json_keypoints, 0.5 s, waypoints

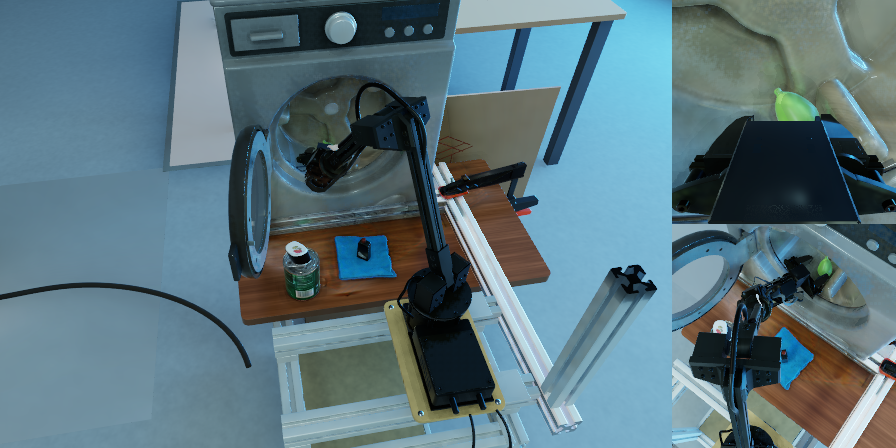R 384 128 128, 90 -19 -39, -25 -96 -12, 43. Camera -459 236 806, 69 -11 -72, -16 -99 0
{"arm": {"points": [275.3, 150.2, 173.9, 391.6, 158.1, 131.4, 375.8, 97.6, 123.8]}}

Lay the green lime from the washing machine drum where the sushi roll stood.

{"arm": {"points": [283.9, 147.1, 174.0, 399.0, 155.8, 128.7, 384.2, 95.9, 122.1]}}
